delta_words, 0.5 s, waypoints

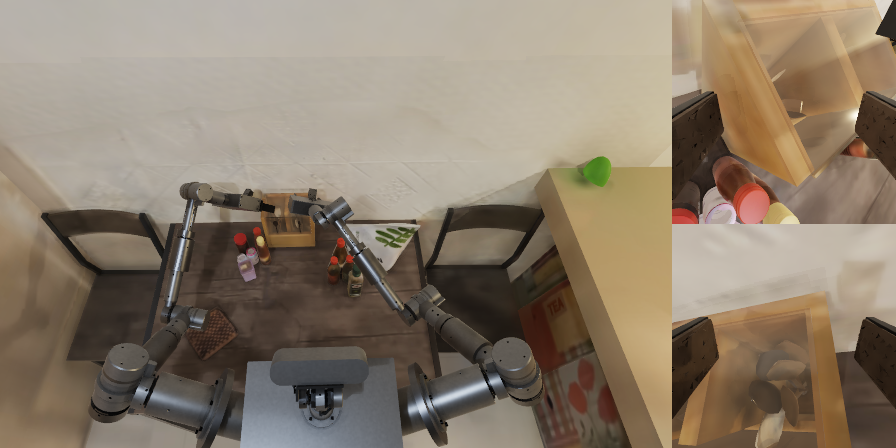R -89 1160 848, -21 65 73, 96 29 2, 78. L -243 1172 817, 63 72 30, 77 -50 -40, 78. Camera 1397, 1 84 54, 100 -1 0

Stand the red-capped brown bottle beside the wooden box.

R right 11 up 34 near 22 cw 1 tipright 1 L left 31 up 33 near 17 tipnear 1 ccw 1 tipleft 1 close 1
